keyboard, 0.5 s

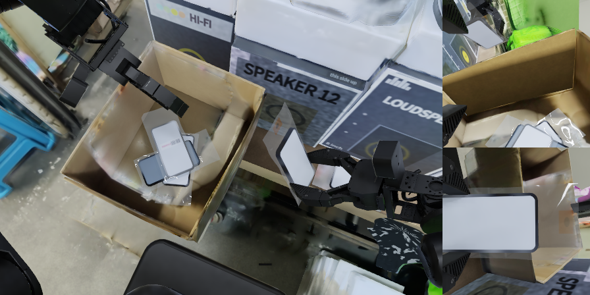R 174 660 180, -73 60 33, 51 16 84, 78. L -85 573 289, 71 63 -31, -42 73 54, 94. Camera 913, 0 94 34, 100 0 0

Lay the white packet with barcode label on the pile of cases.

R> d46 f32 s14 k3 q2 l11 x15 L> a15 f20 w6 k5 q9 j13
